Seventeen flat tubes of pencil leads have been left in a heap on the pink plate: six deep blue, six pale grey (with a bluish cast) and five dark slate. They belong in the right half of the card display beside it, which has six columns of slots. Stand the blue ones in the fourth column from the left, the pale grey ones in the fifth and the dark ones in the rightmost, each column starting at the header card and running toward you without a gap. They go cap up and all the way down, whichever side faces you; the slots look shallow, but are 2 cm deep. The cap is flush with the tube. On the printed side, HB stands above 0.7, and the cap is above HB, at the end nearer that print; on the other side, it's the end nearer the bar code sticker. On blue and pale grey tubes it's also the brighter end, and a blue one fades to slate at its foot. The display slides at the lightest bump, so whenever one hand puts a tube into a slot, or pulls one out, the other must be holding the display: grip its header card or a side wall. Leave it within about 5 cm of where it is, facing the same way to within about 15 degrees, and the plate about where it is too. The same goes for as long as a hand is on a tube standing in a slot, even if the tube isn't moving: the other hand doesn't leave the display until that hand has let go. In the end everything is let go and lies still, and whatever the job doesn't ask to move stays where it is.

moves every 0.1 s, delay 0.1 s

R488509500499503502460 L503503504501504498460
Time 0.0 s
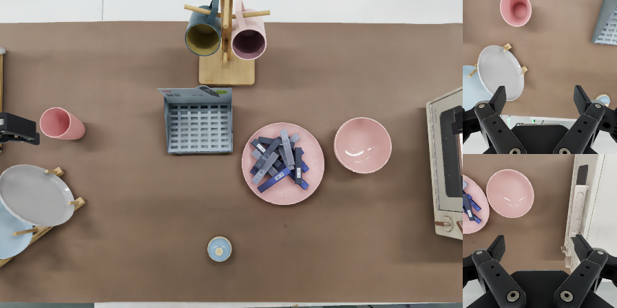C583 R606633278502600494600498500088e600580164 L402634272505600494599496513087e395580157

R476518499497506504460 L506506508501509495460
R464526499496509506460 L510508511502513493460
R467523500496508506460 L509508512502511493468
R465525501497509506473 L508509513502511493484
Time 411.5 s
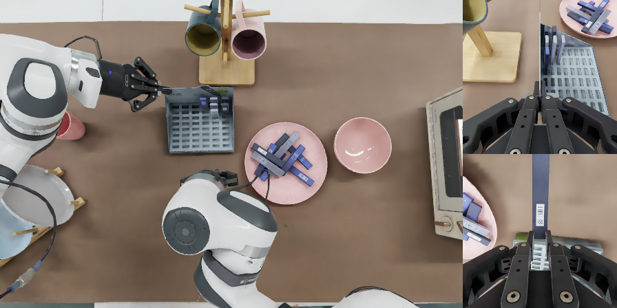C583 R487693263508595531401511491018e575590179 L459682313577564502502500400003e395601199

R497468499526492494490 L497505499
R497467499525492493490 L497505499
R497467499525493493490 L497504499
R496466499525493492490 L497505499
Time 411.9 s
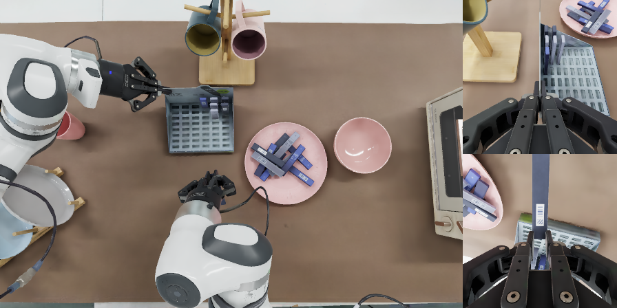C583 R486689262511583555404522486018e575587172 L459682313577564502502500400003e395601199

R497466500525494492490 L497505499
R497465500526495491490 L497505499
R497464500526496490490 L497505499
R497463500526496490490 L497505499
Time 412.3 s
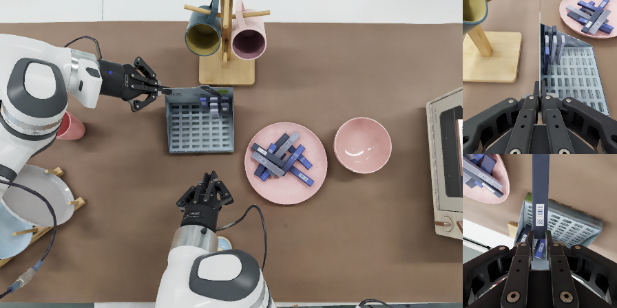C583 R486684262513566574408535485018e573586168 L459682313577564502502500400003e395601199

R496463500526496490490 L497505499
R495463500526497490490 L497505499
R495463500526497490490 L497505499
R494465500526498490490 L497505499
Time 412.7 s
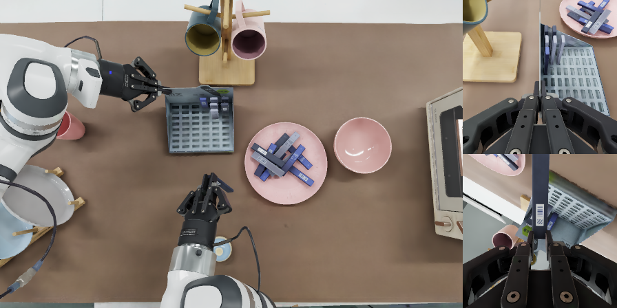C583 R486678261515544589414550490018e571586166 L459682313577564502502500400003e395601199

R492468501526498490490 L497505499
R491476502518499493490 L497505499
R490484503511500497490 L497505499
R491488505506501500490 L497505499
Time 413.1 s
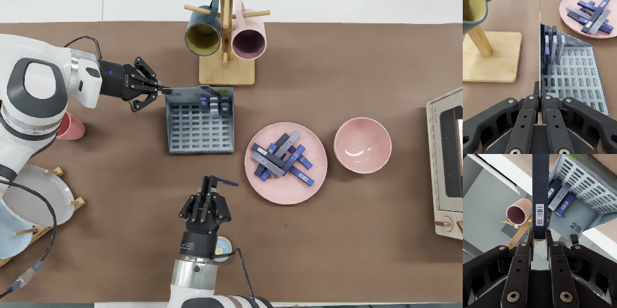C583 R486672259515522596420560499018e569587164 L459682313577564502502500400003e395601199

R492487506504502501490 L497505499
R492487506504502502490 L497505499
R491487505503502502490 L497505499
R491490504502501502490 L497504499
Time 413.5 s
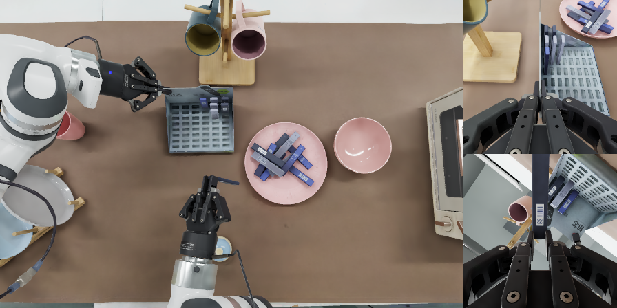C583 R486671260516519597421561501018e568587165 L459682313577564502502500400003e395601199

R491494504 L497505499
R494498503 L497505499
R497501502 L497505499
R499502501 L497505499
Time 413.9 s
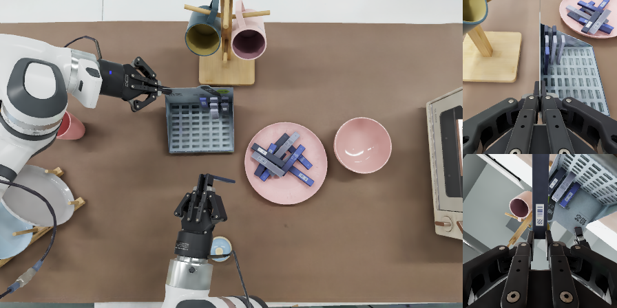C583 R484668261516518597420559502018e568588165 L459682313577564502502500400003e395601199

L497505499
L497505499
L497504499
R501498499 L497504499
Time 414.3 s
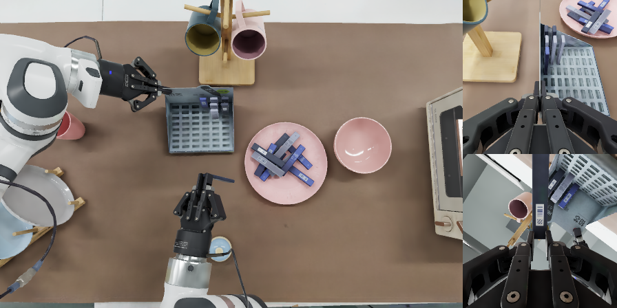C583 R484669261516518597420559502018e567588166 L459682313577564502502500400003e395601199

R501498499 L497505499
R501498499 L497505499
R501498499 L497504499
L497504499
R501498499 L497505499
R501498499 L497504499
L497505499
L497505499
L497505499
L497504499
R505495510504499507490 L497504499
R509491521508498514490 L497505499
R515490532510497521490 L497505499
R520493537510496525490 L497504499
R523495539509495527490 L497505499
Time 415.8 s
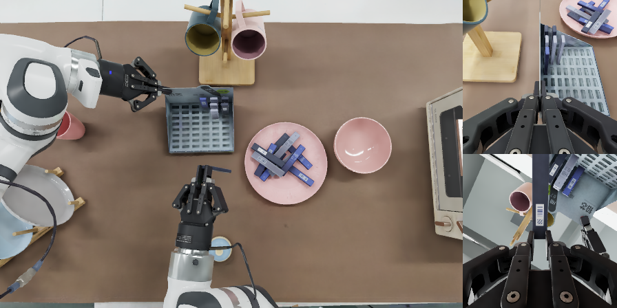C583 R484665267512511599413549505018e568588167 L459682313577564502502500400003e395601199

R523495537509494527490 L497504499
R522494537508494527490 L497504499
R521494536508493527490 L497505499
R518496535506494524490 L497504499
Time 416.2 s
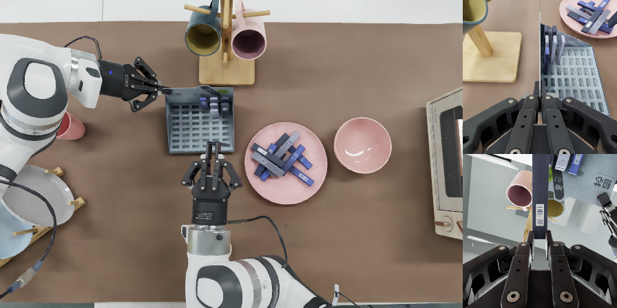C583 R489662279505501600403524505018e570588169 L459682313577564502502500400003e395601199

R515500532504494520490 L497504499
R512503528502496515490 L497504499
R507510523501497510490 L497505499
R503515519499498507490 L497504499
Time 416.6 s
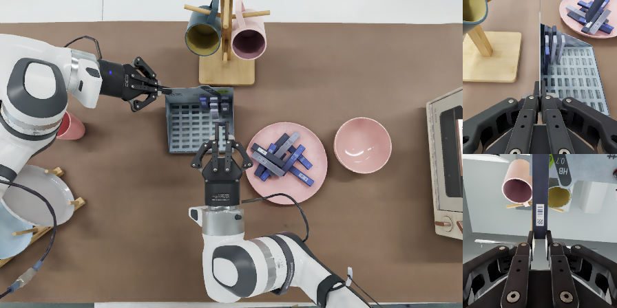C583 R494659288500494600400507501018e572588172 L459682313577564502502500400003e395601199

R500519517498499505490 L497504499
R498520517498499504490 L497504499
R498518516498499504490 L497504499
R498518516498499504490 L497504499
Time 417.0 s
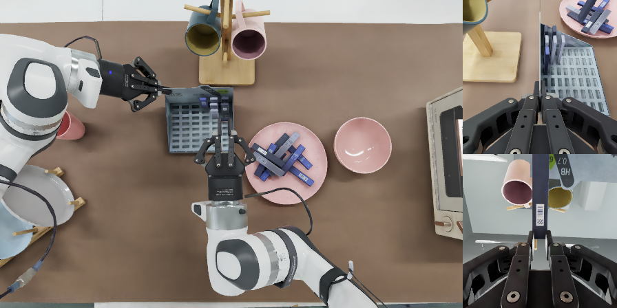C583 R494660291499493600400505500018e572589173 L459682313577564502502500400003e395601199

R498519516498500504490 L497505499
R498520516498500504490 L497505499
R498519516498500503490 L497504499
R499517515498500503490 L497504499
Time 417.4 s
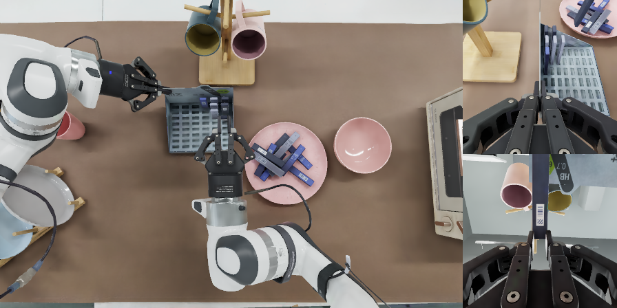C583 R494662292499494600400505499018e571590174 L459682313577564502502500400003e395601199

R499515513498500503490 L497504499
R499513512498500504490 L497504499
R499512511498500504490 L497504499
R499511510498500504490 L497504499
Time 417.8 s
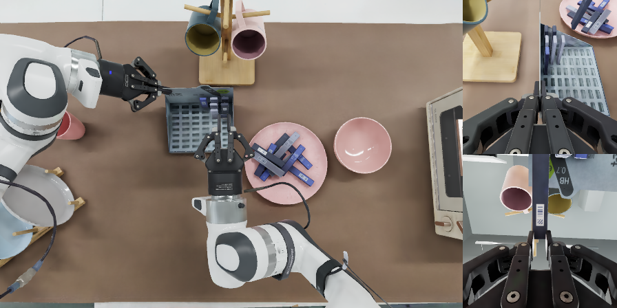C583 R494663293499494600400505500018e571591176 L459682313577564502502500400003e395601199

R499511509498500503490 L497504499
R499508507 L497504499
R499505504 L497504499
L497504499
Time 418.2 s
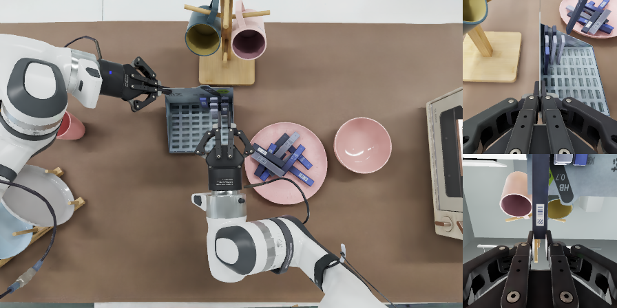C583 R494666296500495600400502500018e570592178 L459682313577564502502500400003e395601199

R499499499 L497504499
R500498498 L497504499
R500498497 L497504499
R500498497 L497504499
R500498497 L497504499
R500498497 L497504499
R500498497 L497504499
R500498497 L497504499
R501498498 L497504499
R501498498 L497504499
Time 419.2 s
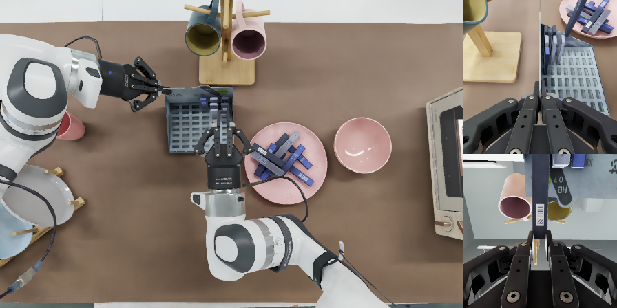C583 R494666296499496600400501499018e570592178 L459682313577564502502500400003e395601199

R502498498 L497504499
R502498498 L497504499
R502505500 L497504499
R502512502 L497504499
R501520504500500498490 L497504499
R500526506 L497504499
R500524507 L497504499
R500525509501501497490 L497504499
